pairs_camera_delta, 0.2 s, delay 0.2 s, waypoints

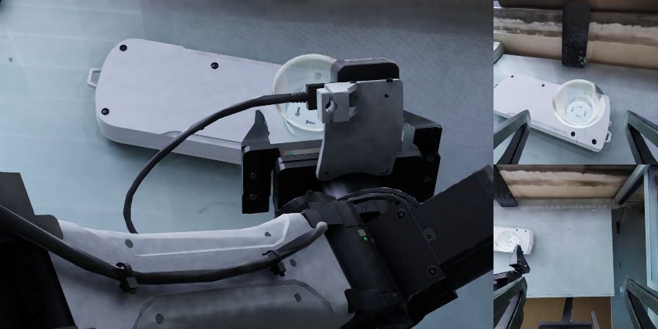R 281 -68 489, 1 -8 100, 100 7 0, 98. L 60 -34 685, -14 -65 75, 99 -9 10, 98. Camera 719, 3 -41 -91

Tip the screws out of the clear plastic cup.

L: position x=+2 y=-4 z=-4 rotation rx=+1.6 ry=-0.4 rz=-1.0
